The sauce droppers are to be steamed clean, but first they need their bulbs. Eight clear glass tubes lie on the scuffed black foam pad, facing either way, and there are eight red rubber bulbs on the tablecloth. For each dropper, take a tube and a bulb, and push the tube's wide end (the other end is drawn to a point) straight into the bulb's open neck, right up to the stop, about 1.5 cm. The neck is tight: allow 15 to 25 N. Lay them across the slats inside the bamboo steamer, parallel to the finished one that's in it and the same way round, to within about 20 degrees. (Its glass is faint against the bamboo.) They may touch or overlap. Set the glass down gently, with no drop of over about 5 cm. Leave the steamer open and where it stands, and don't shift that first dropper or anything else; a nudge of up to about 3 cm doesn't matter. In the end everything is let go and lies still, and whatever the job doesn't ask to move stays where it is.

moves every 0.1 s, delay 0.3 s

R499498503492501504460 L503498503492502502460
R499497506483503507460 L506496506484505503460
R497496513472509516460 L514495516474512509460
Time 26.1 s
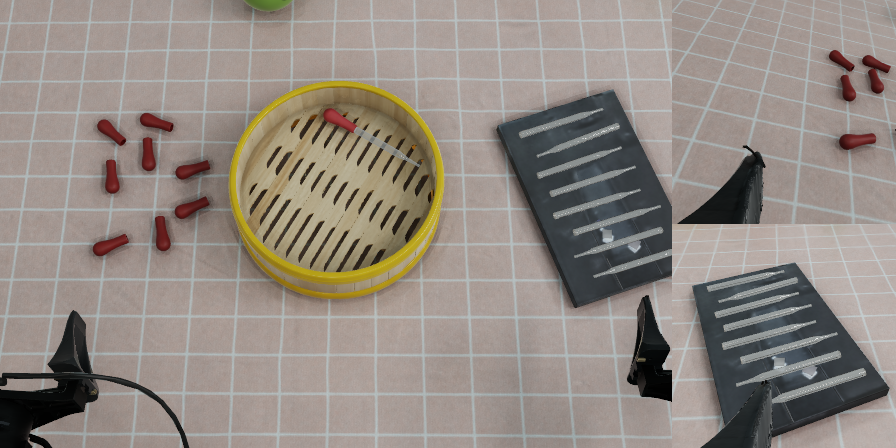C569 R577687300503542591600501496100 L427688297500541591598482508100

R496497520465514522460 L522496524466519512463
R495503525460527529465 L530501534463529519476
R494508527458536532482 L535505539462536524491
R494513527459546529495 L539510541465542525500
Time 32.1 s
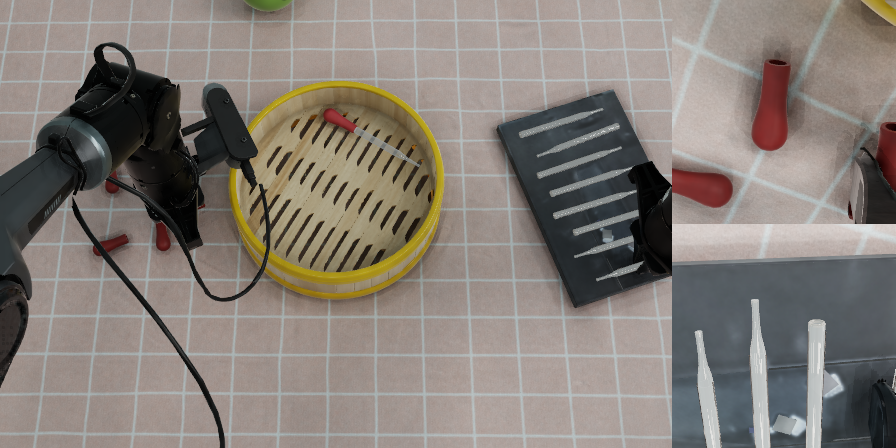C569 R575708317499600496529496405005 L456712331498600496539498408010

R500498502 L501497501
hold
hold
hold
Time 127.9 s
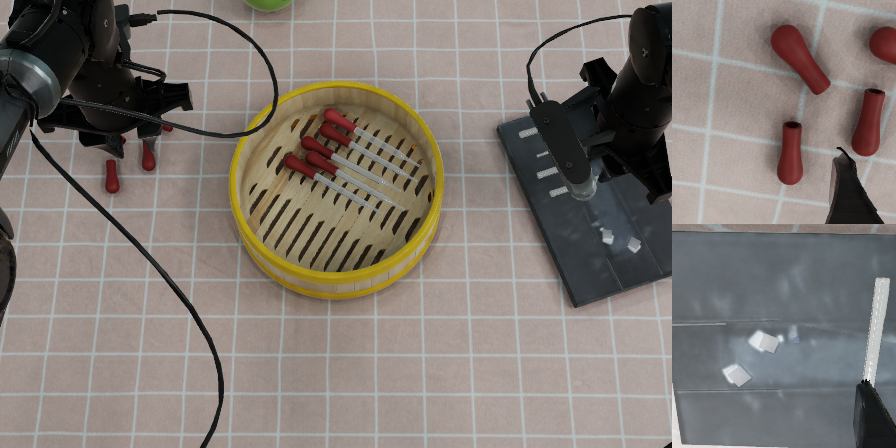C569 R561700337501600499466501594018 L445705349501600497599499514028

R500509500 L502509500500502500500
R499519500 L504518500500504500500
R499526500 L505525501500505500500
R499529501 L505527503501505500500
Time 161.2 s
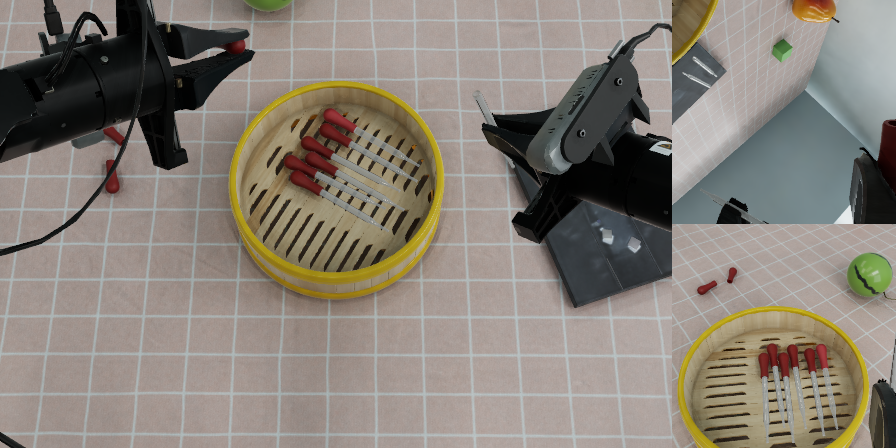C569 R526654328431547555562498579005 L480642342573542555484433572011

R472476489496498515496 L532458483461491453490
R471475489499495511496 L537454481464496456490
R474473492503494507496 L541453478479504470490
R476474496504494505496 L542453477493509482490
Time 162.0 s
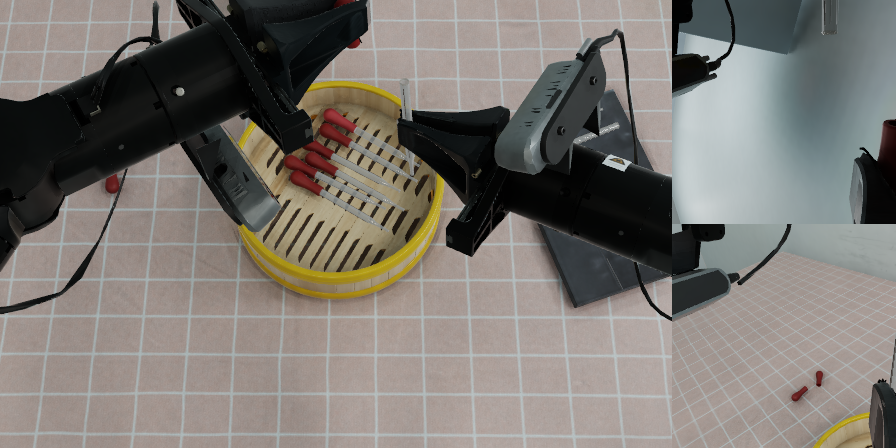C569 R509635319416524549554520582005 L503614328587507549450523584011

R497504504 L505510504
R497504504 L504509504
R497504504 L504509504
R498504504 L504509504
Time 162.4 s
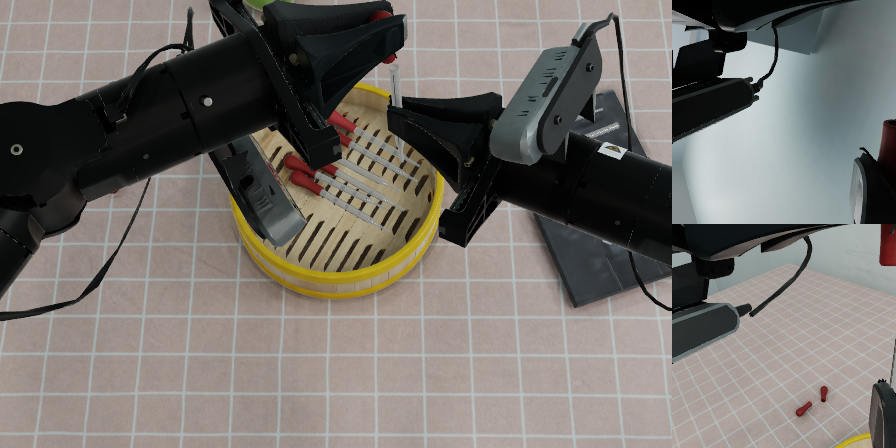C569 R508632320415521549553519583005 L507613325589506546454525586011

R498503503 L503508504
R499502502 L501505503
L500503501
hold
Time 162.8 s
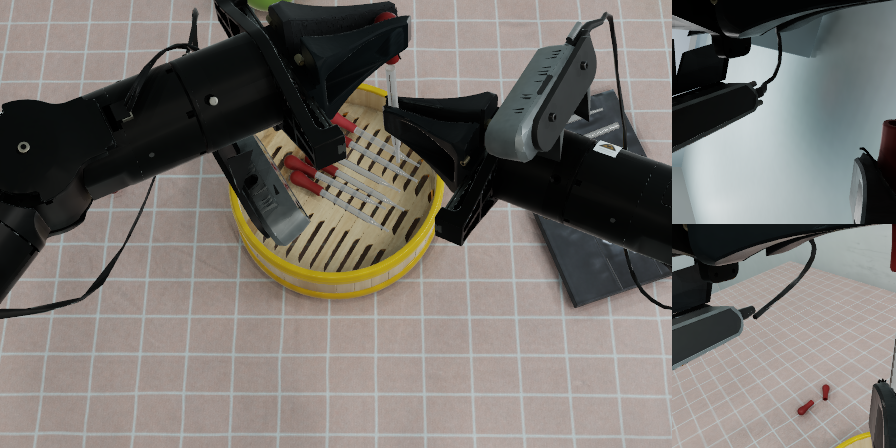C569 R507633320415522548552520583005 L507614326589507545455525586011

hold
hold
hold
L499502499
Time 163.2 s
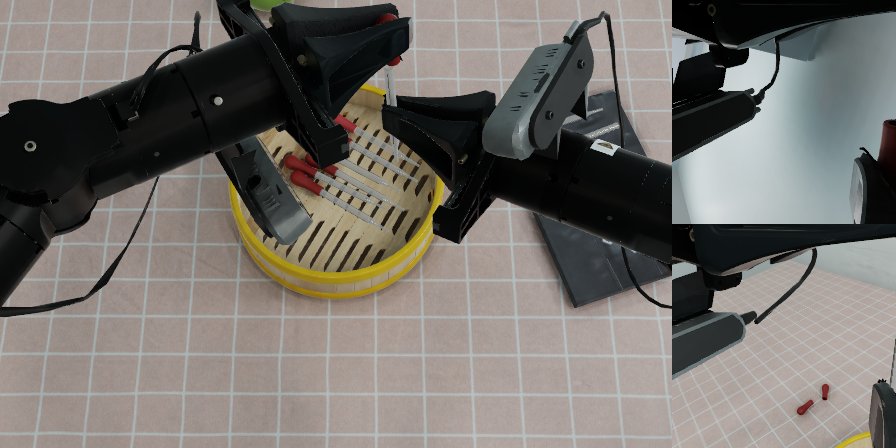C569 R507633321415522548553520583005 L508616326589508546454525585011

L498504499
L498505498
L498504498
L498503498
L498502497
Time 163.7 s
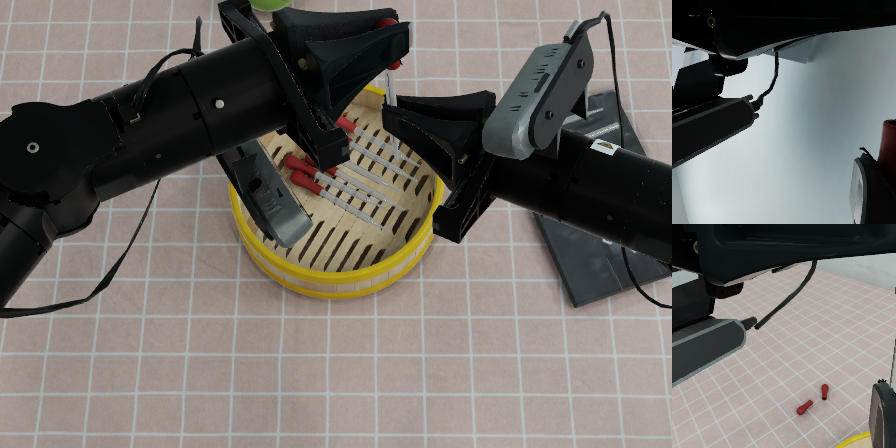C569 R507633321415522549553520583005 L508617326589508546454526585011

L498501497
L498500497
L499500497
L499500497
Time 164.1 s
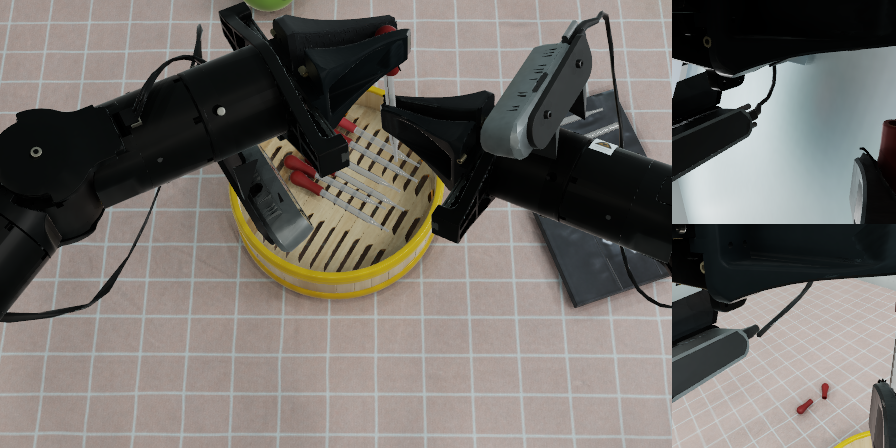C569 R507633321415522548553520583005 L508619326588508546454526585011

L499500497
L499500497
L499500498
hold
hold
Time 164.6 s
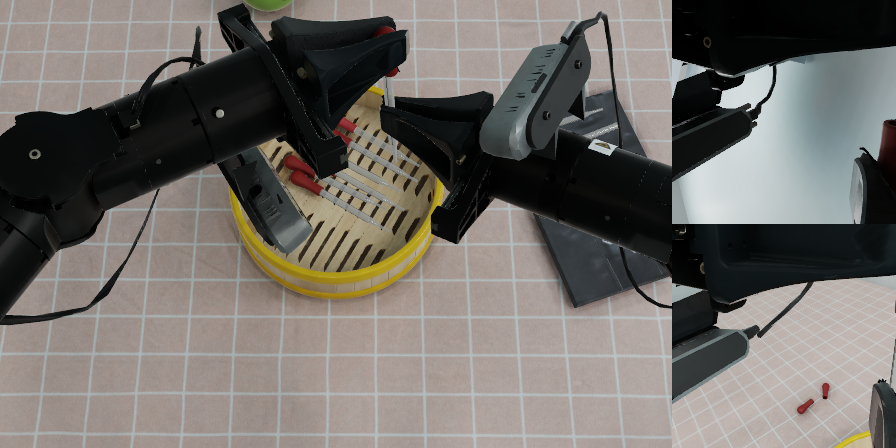C569 R506633321415523548552520583005 L507619326588508546454526585011

hold
L500497501
L500494502
L499491502
L499489503
L499490503
L500493502
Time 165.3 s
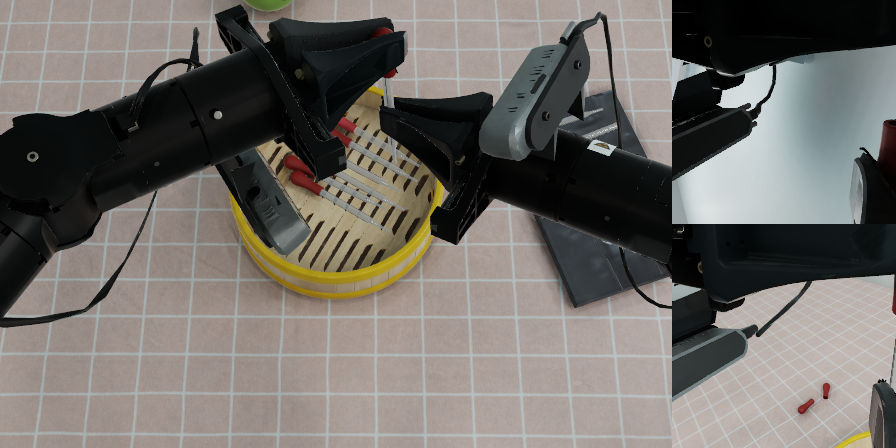C569 R506633321415523548552520583005 L507619326588508546453526585011

L500495502
L500495502
L500495502
L500495502
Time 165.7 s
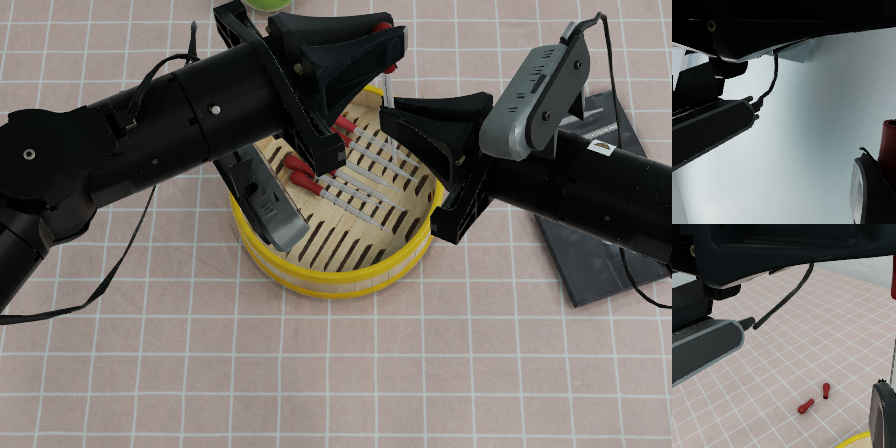C569 R506633321415522548552520583005 L507617326588508546453525585011

L500497502
L501499502
hold
hold
hold
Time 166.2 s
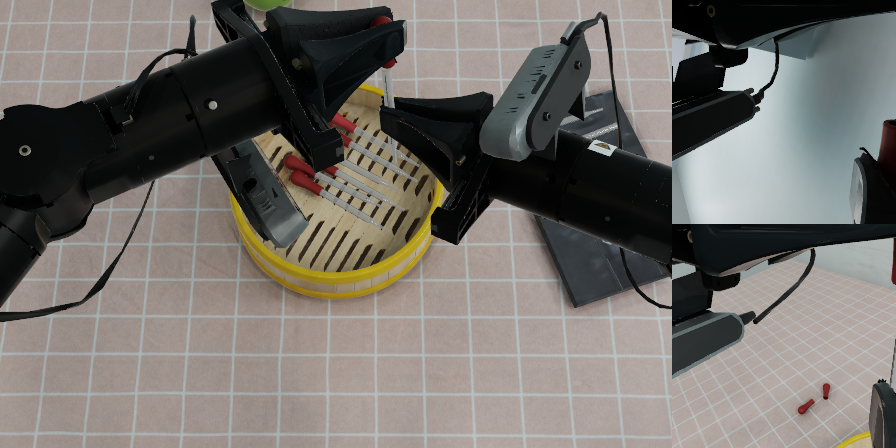C569 R506633320415522548552520583005 L507616326588507546454525585011

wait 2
L499502501
L499505501
L499507500
L500509499
L501510499
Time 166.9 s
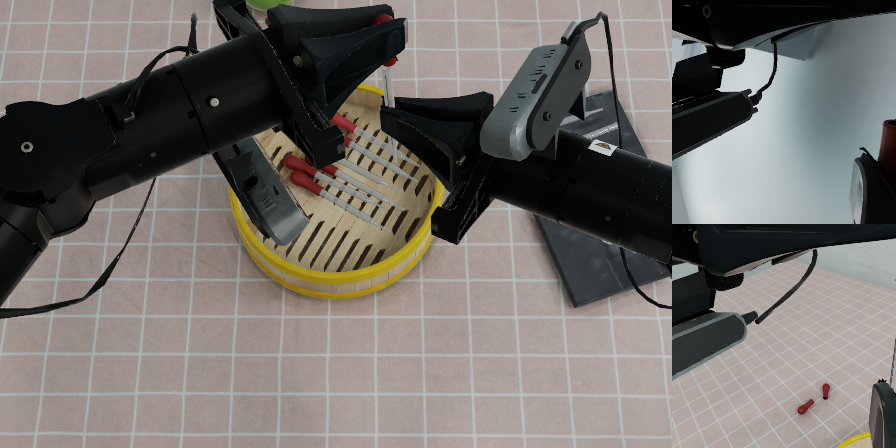C569 R506633321415522548552520583005 L507616327588508546454525585011

L501510498
L500507499
L500505499
L500503499
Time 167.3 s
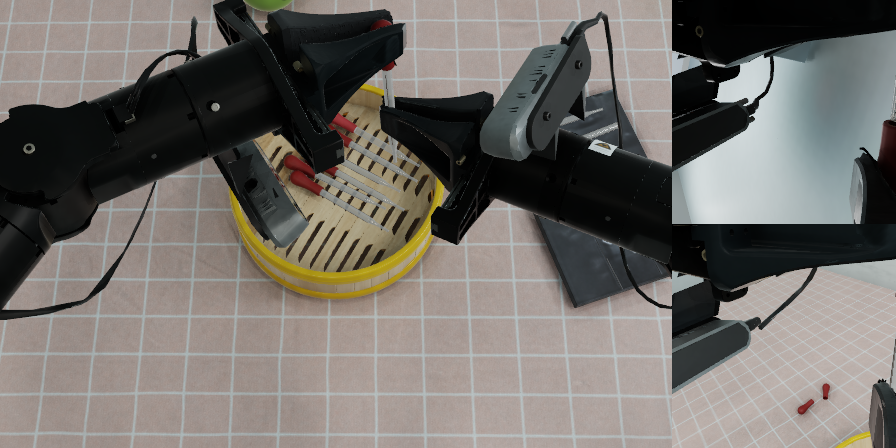C569 R506633321415522548552520583005 L507618327588508546454525585011

L500503499
L499503499
L500503499
L500503499
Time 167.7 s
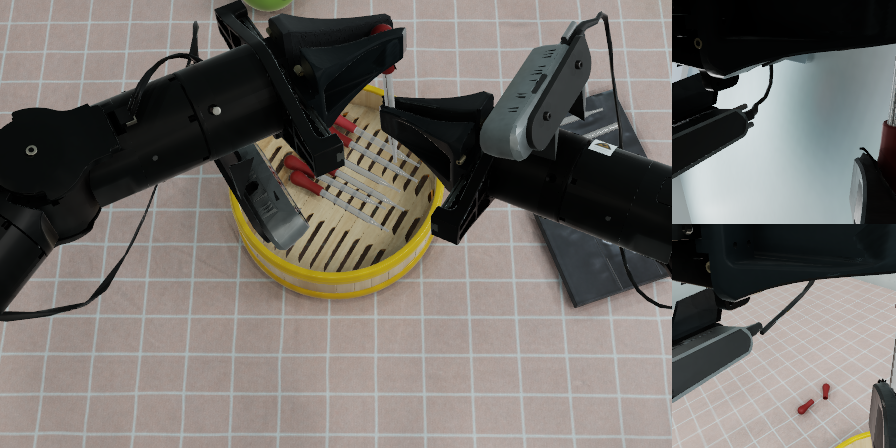C569 R506633321415522548552520583005 L507619327589508546454525585011

L500502499
hold
hold
hold
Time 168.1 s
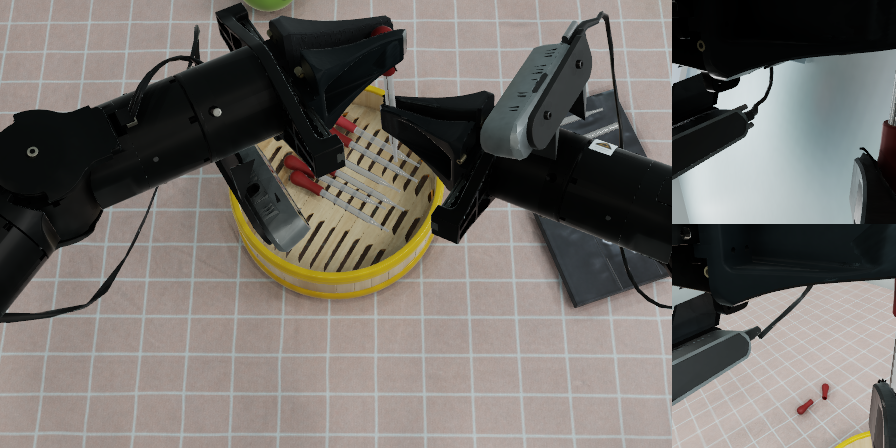C569 R507633321415522548553520583005 L507619327589507546454526585011

R500497500 L500503499
R501494500501501501496 L501506500499500501490
R501489500502501502496 L502511499499501503490
R502484500503502504496 L504515499498502504490
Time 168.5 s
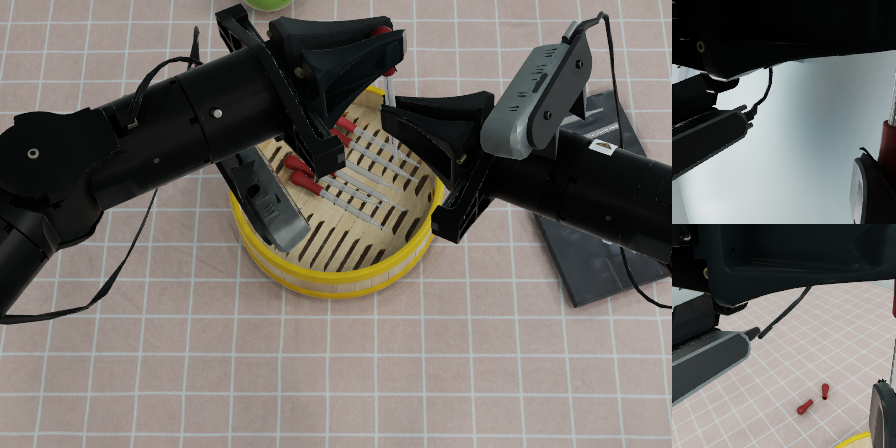C569 R507633321415522548553520583005 L507619327588507546453526585011

R503475500504502506496 L506523498497503505490
R504466501505503508496 L507532498496504507490
R506455501507504510496 L509543496495505509490
R508445501508505512496 L511553494493506512490
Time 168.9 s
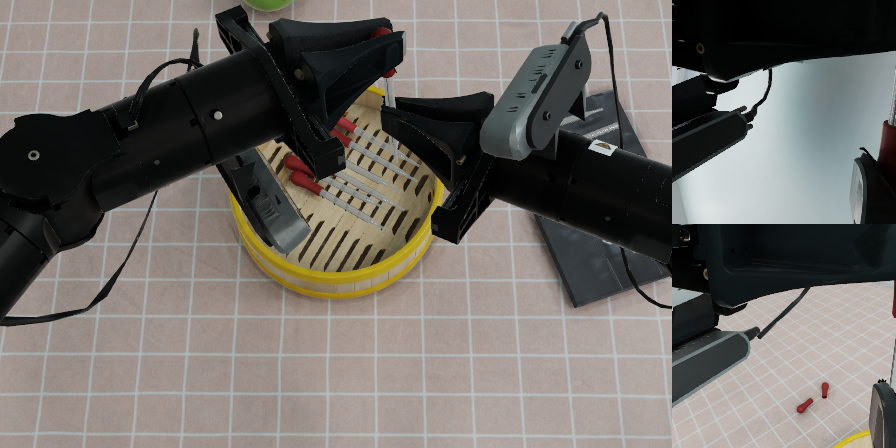C569 R507634321415523548553520583005 L507620326588507546453526585011

R509438501509505513496 L512558493492507513490
R511431500510506514496 L512565492491508514490
R512428500511506515496 L512566490491508514490
R513427500511506515496 L512569489490509515490
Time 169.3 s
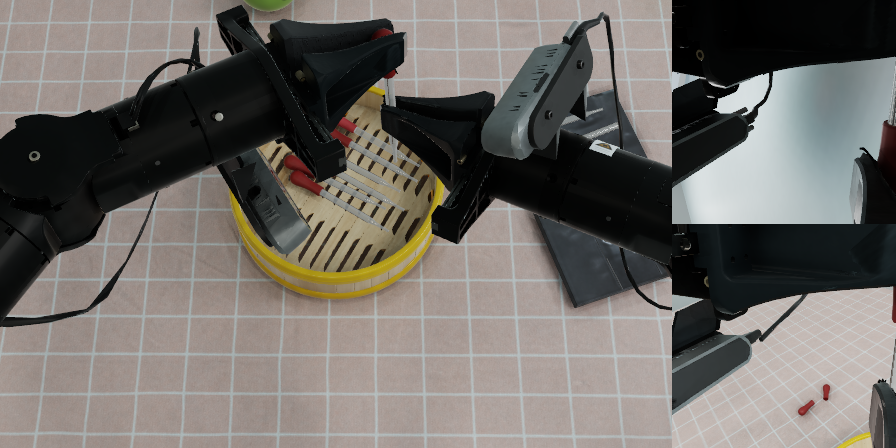C569 R507633321415522549553521582005 L507620326588507546453524585011

R513428501512506515496 L512568490490509514490
R513428501512506515496 L512567490490508514490
R513429500512506514496 L511567490490508514490
R513430500512506514496 L511566490490508514490
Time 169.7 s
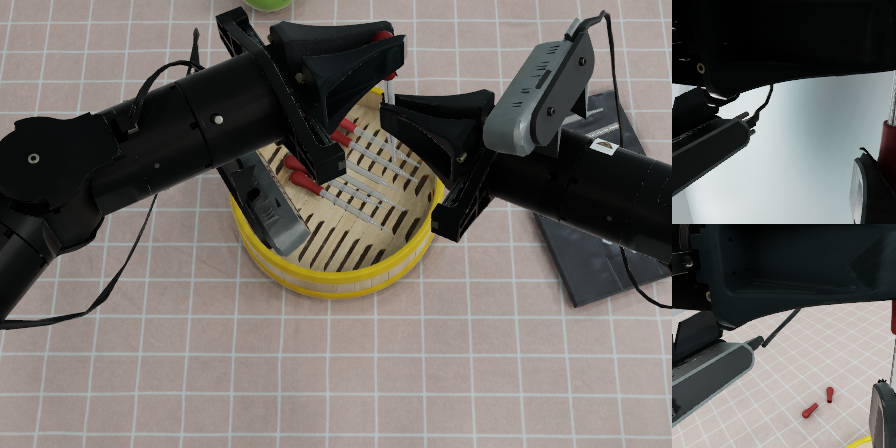C569 R506632320415521548552522582005 L507620326588507546454524585011

R513430501512506514496 L511566490490508514490
R513430501512506514496 L511566491490508514490
R509453502508504509496 L508548494493505510490
R504480504504503503496 L504533499494503506490
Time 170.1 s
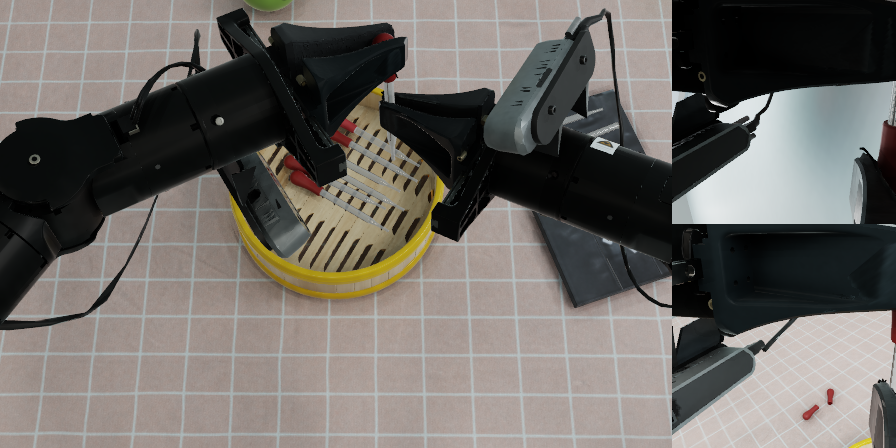C569 R506631320415521548552522582005 L507620325589507546454524585011

R501501505501501498496 L499518502496500503490
R498520504498500494496 L495500504498498499490
R499519504498500494496 L497505505497498500490
R499517505498500495496 L498512506497499502490
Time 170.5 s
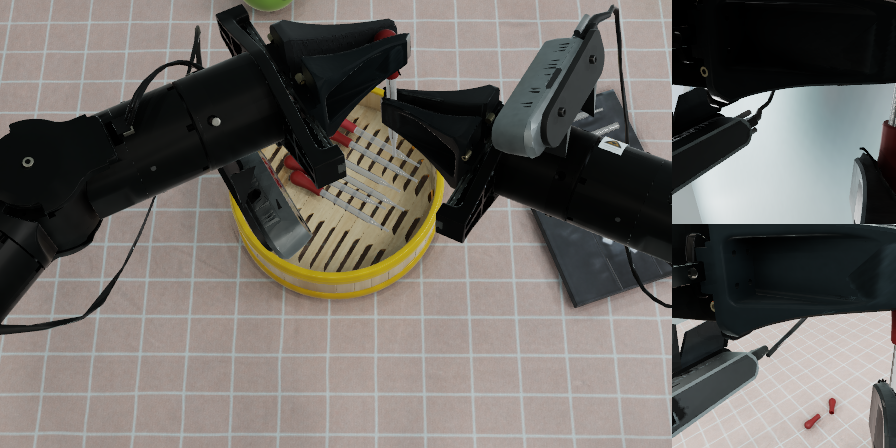C569 R507628319414518548552521583005 L507617324589505545455524586011

R499516505498500495496 L499512506497499502490
R499516504498500495496 L499511505497499502490
R499517504498500495496 L499511506497499502490
R499517504498500495496 L499511506497499502490
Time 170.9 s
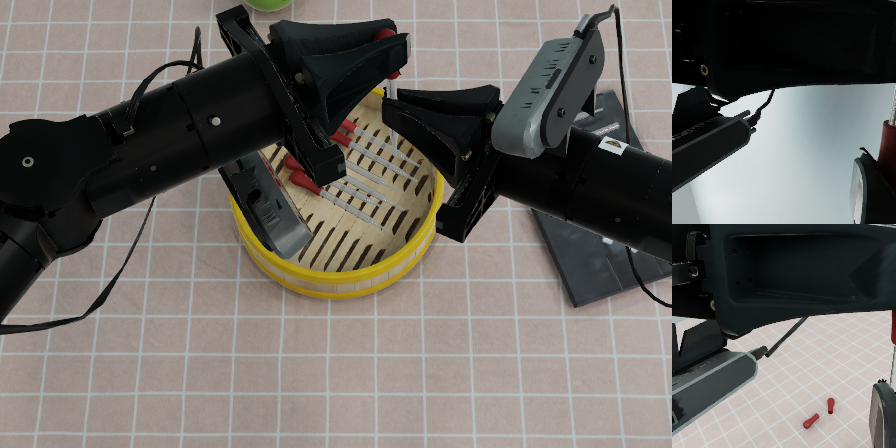C569 R507628319415519549552520583005 L507617324589505545455524586011

R499516504498500496496 L499510505498499502490
R499514504498500497496 L499509505
R499512503498500498496 L499507504
R499509501 L500504502
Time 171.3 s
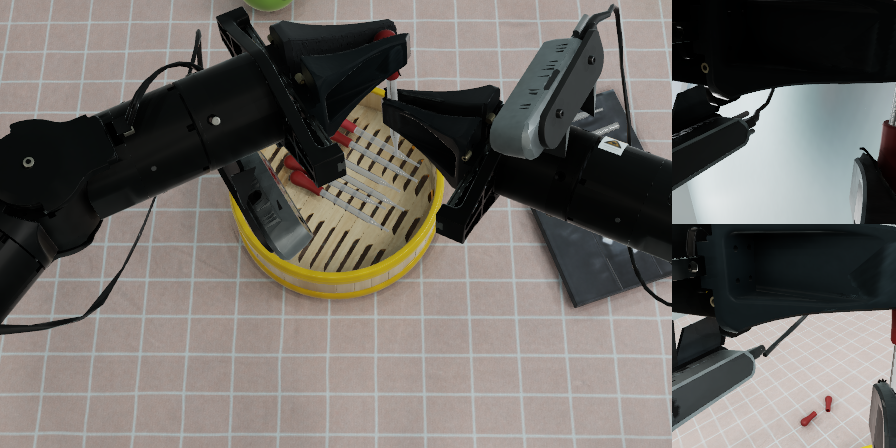C569 R507629320415520549552519583005 L507617325589505546455526585011

R500507500 L500502501
R500504500
R499503499
R499502499 L500498500
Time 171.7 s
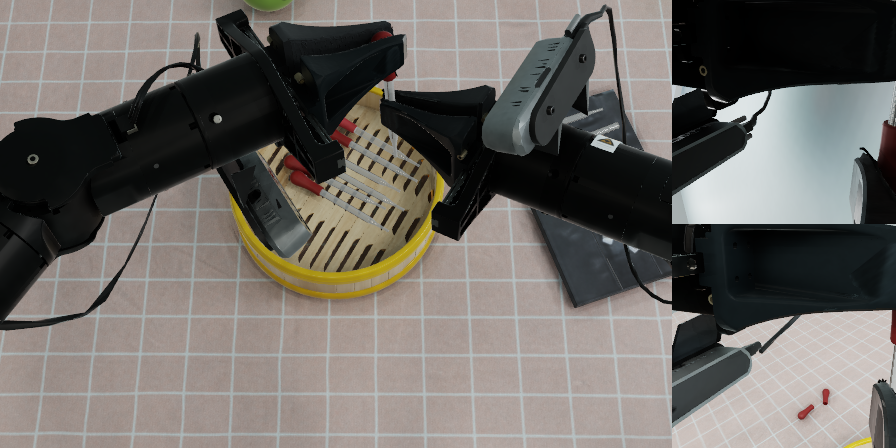C569 R506631321415522549553519583005 L507620326588507546454527585011

R499502499
L500498499
L500498499
L500497499
L500498499
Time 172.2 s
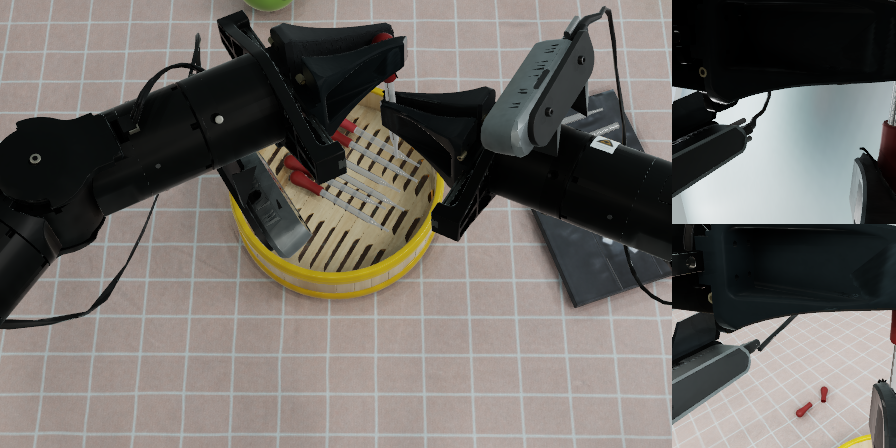C569 R507632321416522549553519583005 L507620326588508546454526585011

L500498499
R500498499 L501502499
R500496500500500501496 L501506499500501501490
R501490500501500502496 L503512499499501502490
R502485500502501504496 L504516498497502503490
R503475500504502506496 L506525498496503505490
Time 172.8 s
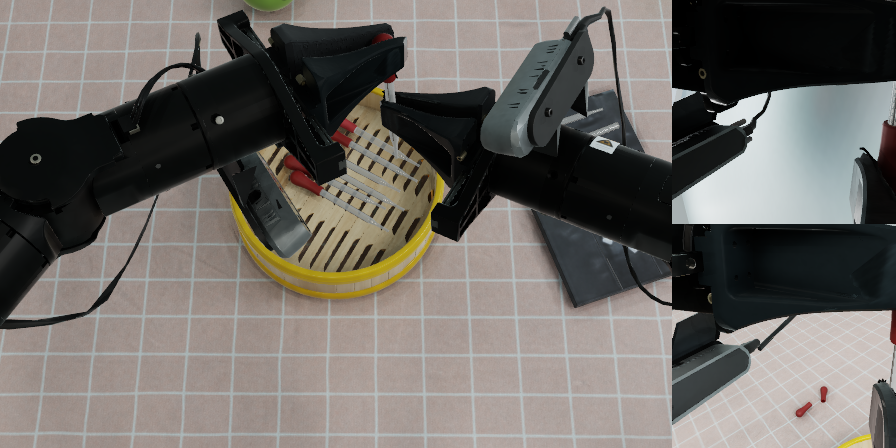C569 R507632321416522549553519583005 L507621326588508546454526585011

R504466500505502508496 L508533497495504507490
R506455500506503510496 L510543495494505509490
R508444500508504512496 L511551494493506511490
R510437499509505514496 L511555492492507512490
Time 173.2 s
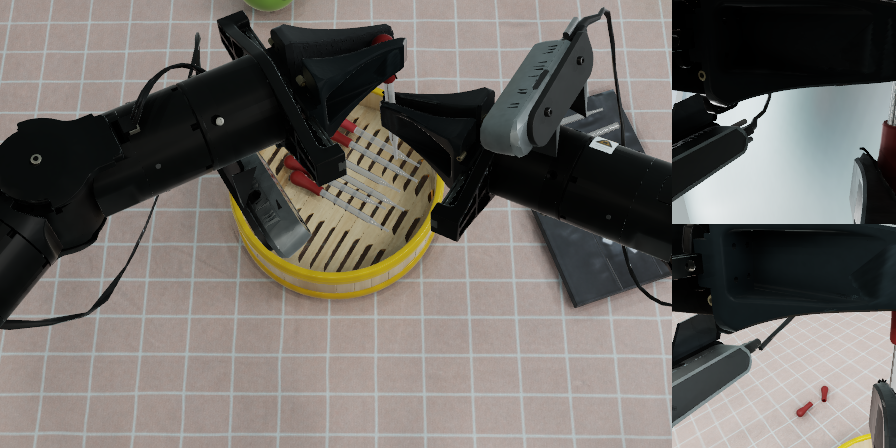C569 R506632321416522549553520583005 L507621326588508546454525585011

R512430499510505516496 L512560490492508513490
R513426499511506516496 L512564489491509514490
R514423498512506517496 L512567488491509515490
R514423498512506517496 L512567488490509515490
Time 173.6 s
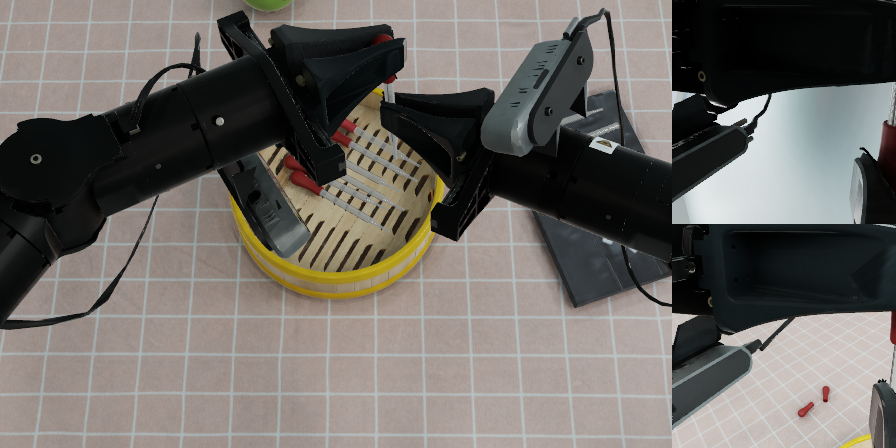C569 R506632321416522549553520582005 L507621326588508546454525585011

R514424498512506517496 L512567488490509515490
R514424498512506516496 L512567488490509515490
R514425498512506516496 L512567488490509514490
R514425498512506516496 L512567488490509514490
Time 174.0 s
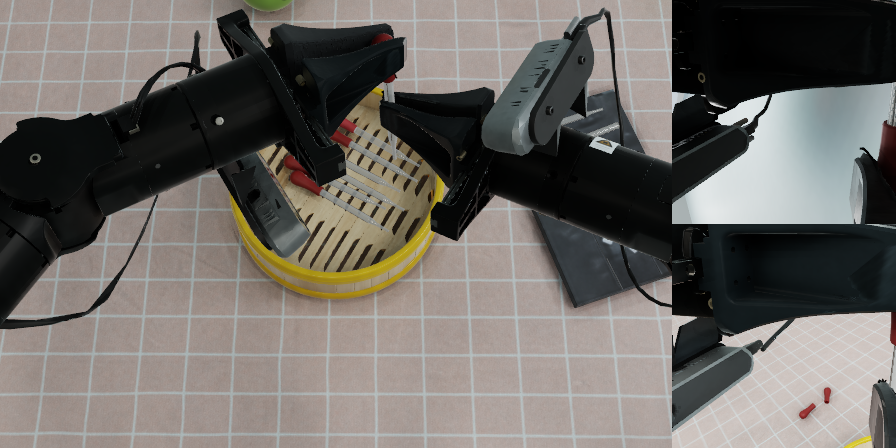C569 R506632321415522549553521582005 L507620326588508546454524585011

R514425499512506516496 L512568488490509514490
R509448500509504510496 L509548491493506510490
R504475502505502503496 L505530495495503505490
R500502502501500497496 L500516498496500502490
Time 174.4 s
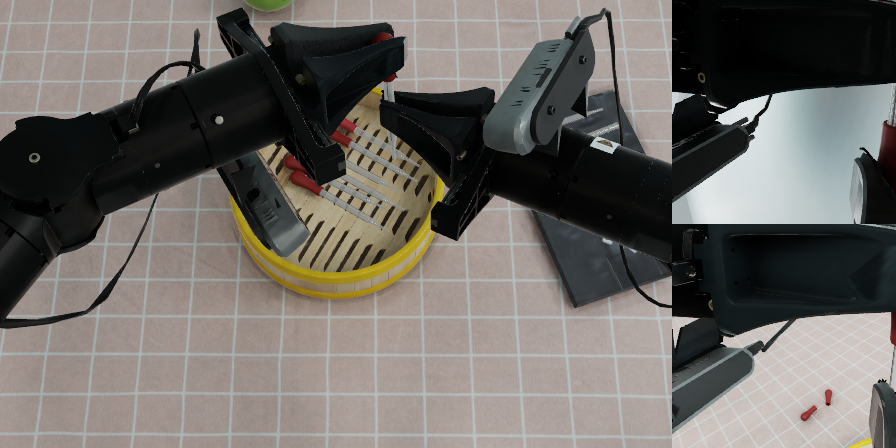C569 R506631321415520549553521582005 L507620326589507546454524586011

R497525503498498492496 L496500501498498499490
R497524503498498493496 L497505502498498501490
R498521503498498493496 L499511503497499502490
R498522503498498493496 L500512502496499502490
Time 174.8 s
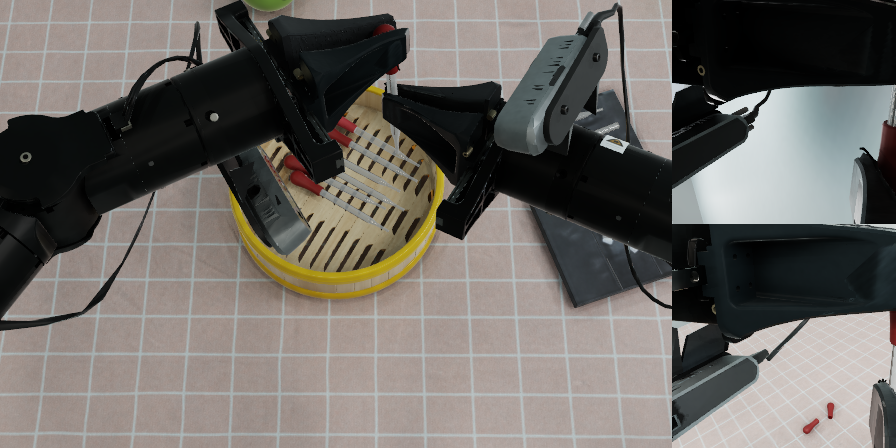C569 R507628320415517549552521583005 L507616325589504545455524586011

R498522503498499493496 L500512502496499502490
R498521503498499493496 L500512502497499502490
R498521503498499493496 L500512502497499502490
R498520503498499494496 L500512502498499502490
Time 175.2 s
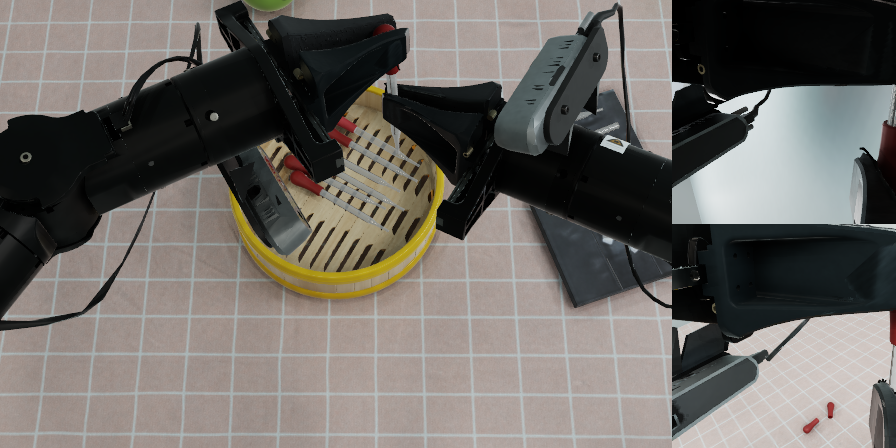C569 R507628320415517549552521583005 L507616325589504545455525586011

R498519502498499495496 L500512502498499502490
R498517502498499496496 L500509501
R498514501498499497496 L501507500
R498512500498499498496 L501506500
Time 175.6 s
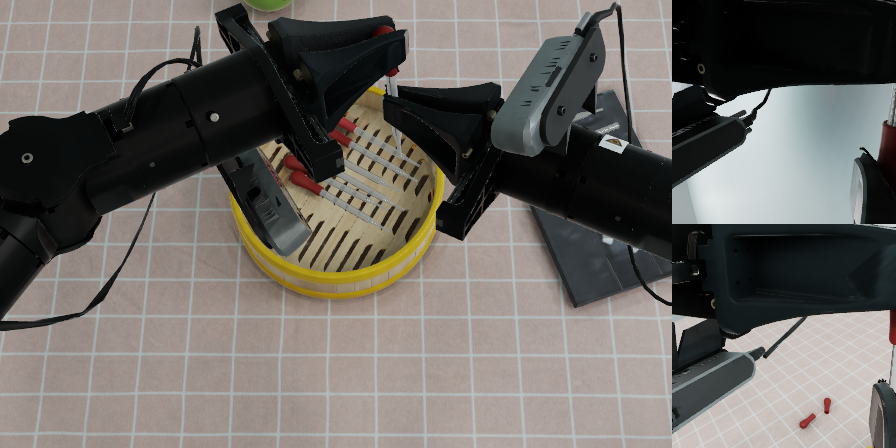C569 R507629320415519549552519583005 L507617325589505546455526585011

R498509499 L501503500
R499507499
R499505499
R499504499
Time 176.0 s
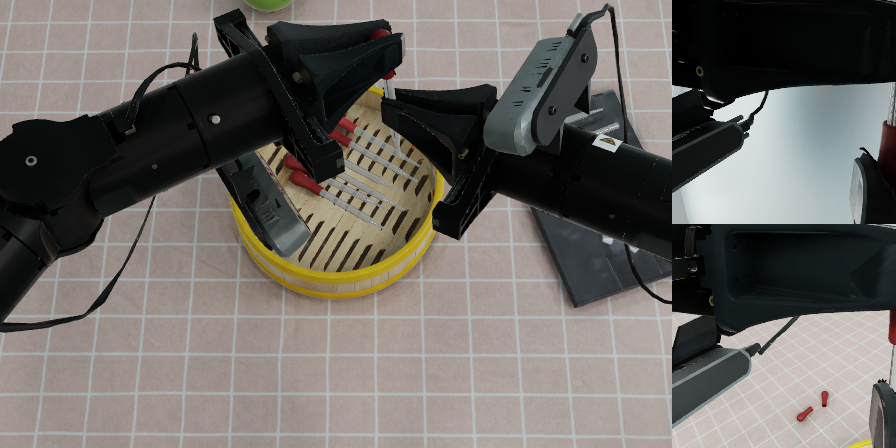C569 R507631321415521549553519583005 L507619326588507547453526584011

R499503499 L500498500
R499502498 L500498500
R499502498 L500497499
R498502498 L500498499
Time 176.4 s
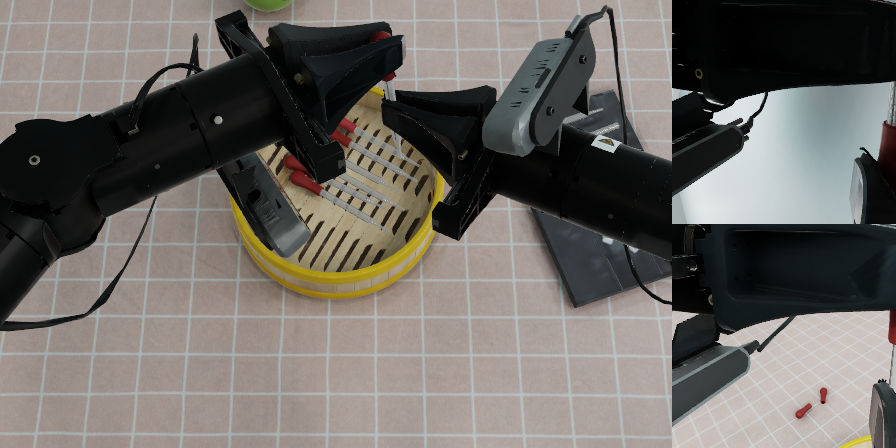C569 R507632321416522549553519583005 L507620326588508547453526584011

R499502499 L500498499
R499501498 L500497499
R499501498 L500497499
R499501499 L500498500
R499501499 L500498500
L500498499
R499501499 L500498500
L500498500
L500498500
L500498499
L500498500500501500519
L500498500500501500519
R499501499 L500498499500501500514
R498501498 L501497499
R498501498 L501497499
R498501498 L501497499
R498501498 L500497500
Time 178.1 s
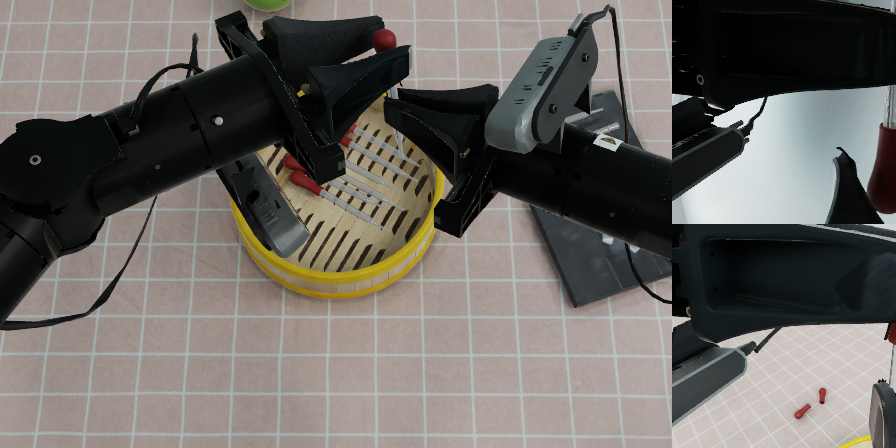C569 R507632321416522549553520582005 L507621326588508547453525585028

R503505496499500499496 L490498495501498499500
R507509493 L480498491501496499500
R506525493494499494496 L461503486503492501500
R504537496490497489496 L447507483505489502500
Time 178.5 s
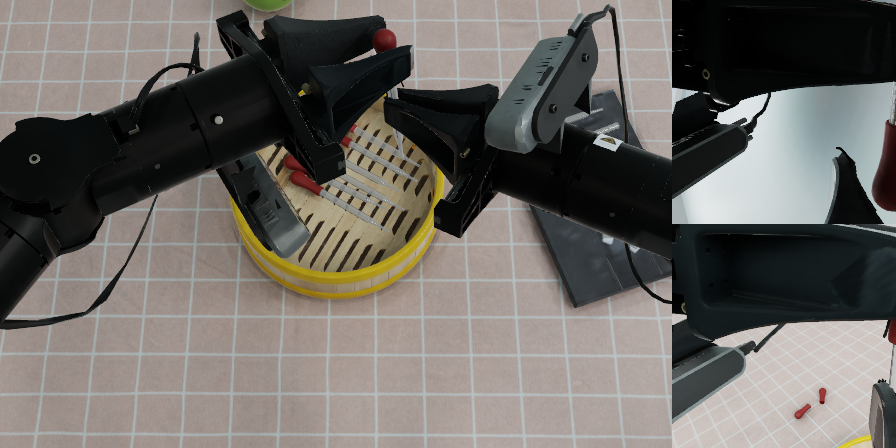C569 R507632321416522549553520582005 L507620326588508546454526585029

R493551504483491479496 L440523490514488514500
R483563511477485470496 L440536497522489527500
R477564516477484461496 L446547505526494540500
R476562518480486455496 L451552509526498546500
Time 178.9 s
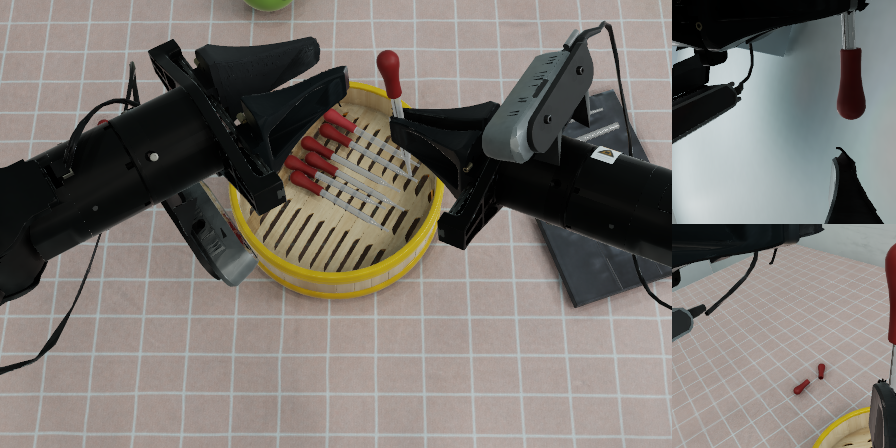C569 R508639320417531546554522581005 L494621322584508554445522581029

R477561517486492451496 L457554511524505551500
R480562518492498448496 L461555512522510553500
R486567517496502454496 L464555513518516554500
R491571516498504460496 L465554515515521555500
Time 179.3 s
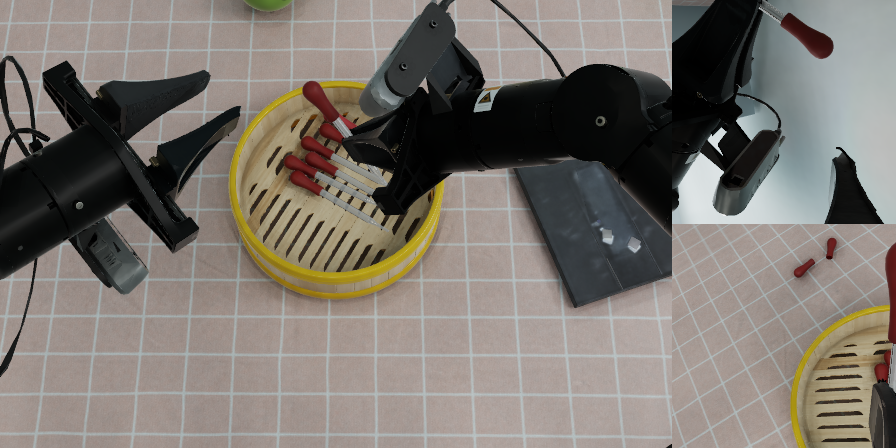C569 R498660327434572520549521585005 L475635324572525564440476577029

R497568510495503472496 L467552516512527553500
R500562506493502480496 L467551517509531552500
R502549503493501488496 L468550517506536550500
R502539502495500491496 L468550517503539548500
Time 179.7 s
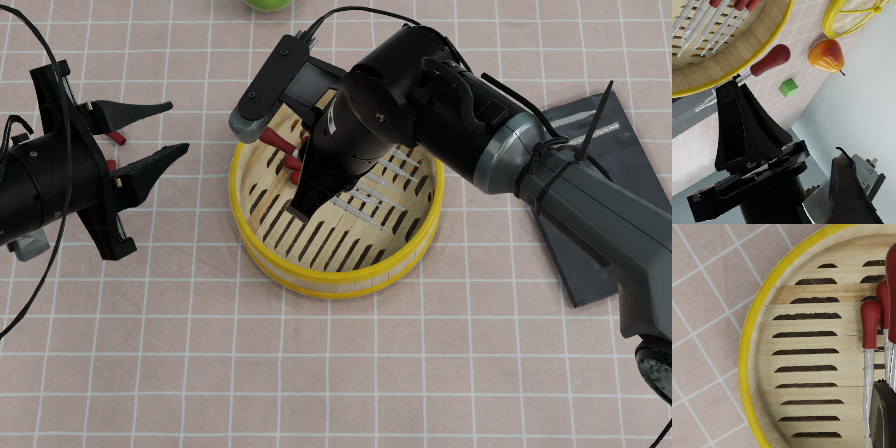C569 R491684331477597513553501585005 L464653328560555558482438577029

R502526502497500494496 L468552518499542545500
R502518502498499496496 L469552518496543542500
R501508502 L470554518492544539500
R501503502 L470556518489544536500
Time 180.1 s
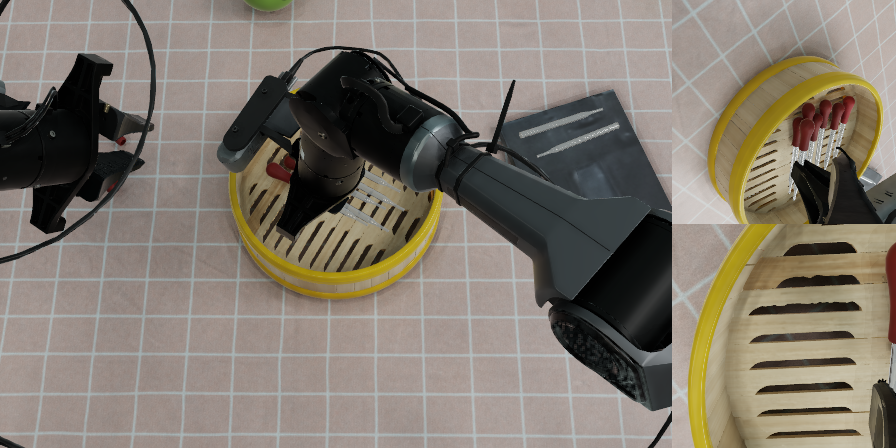C569 R491702332492600504554500584005 L453670334542582539547443568029

L472554517487539530500
R500498502 L474552516487534524500
R500499502501500499514 L481542512489522515500
R500498502501500499507 L488533509491513509500
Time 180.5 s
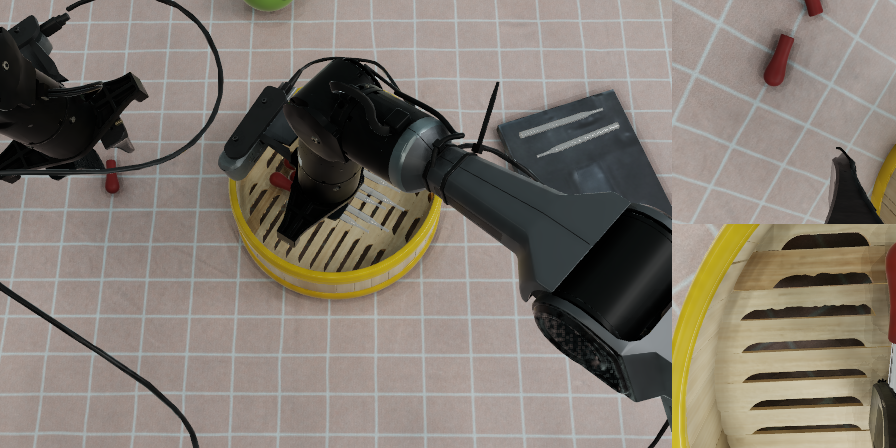C569 R491706332495600502554501584005 L443689339517598514590479539029

R501499502 L495517505495506504500
L498507502498503502500
hold
hold
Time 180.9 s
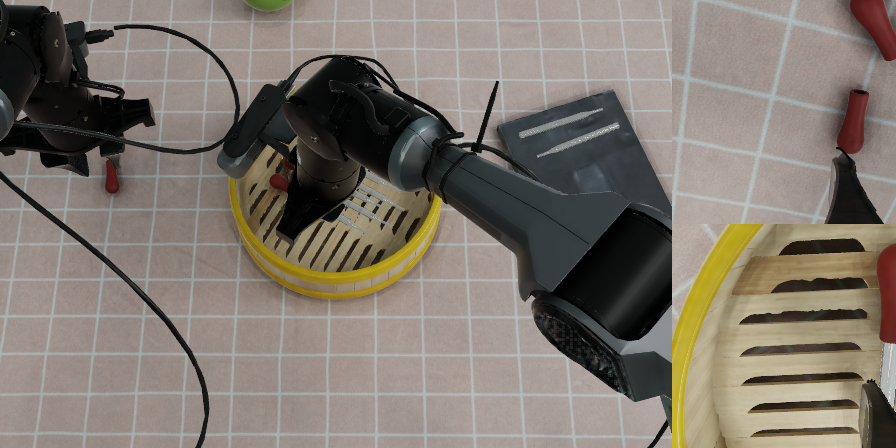C569 R491706332494600503554500584013 L437704343502600498598498518029

hold
R501488500502500502500
R503477500503500504500
R518464504504509505507
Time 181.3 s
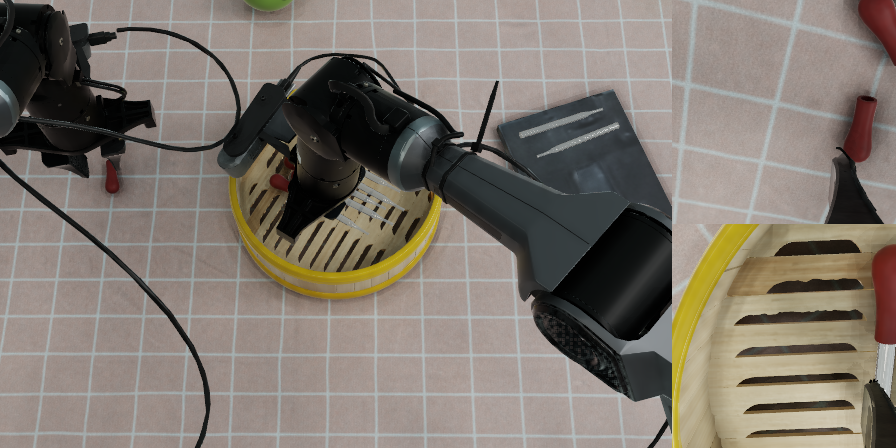C569 R491706332495600504554500584012 L436705343502600497598499518029

R532457507504517506507
R551464512501535505500
R563473516497547504500
R567485516494556504500
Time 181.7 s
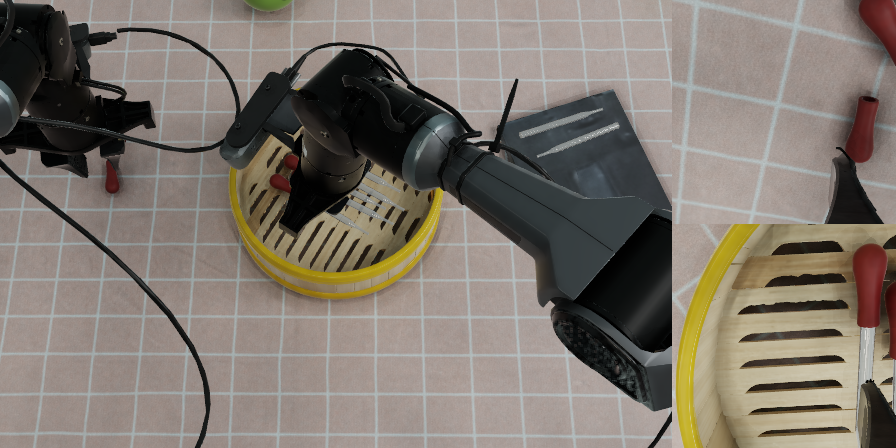C569 R493698333491599507557499582016 L436705343501600497599500517029

R566492514493559503500
R563497512493561503500
R561499511493562503500
R561502511494562503500
